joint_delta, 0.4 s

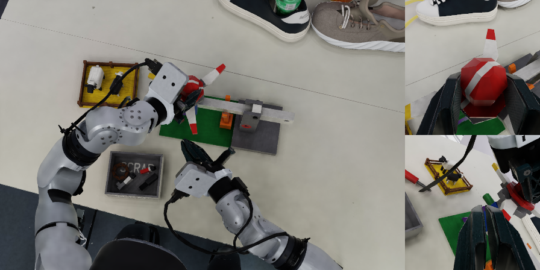R joints -39 -52 44 -43 31 35 -8, 283 29 165, 61 77 -19, 72 -42 56, 3. L joints -60 40 -21 -6 -85 64 36, 394 54 179, 79 -36 -50, -42 -91 -1, 36. Camera 79 -60 947, 28 8 -96, 27 -96 0

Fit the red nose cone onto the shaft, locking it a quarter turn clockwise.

R391555502535568624517500 L499501500502501502496489
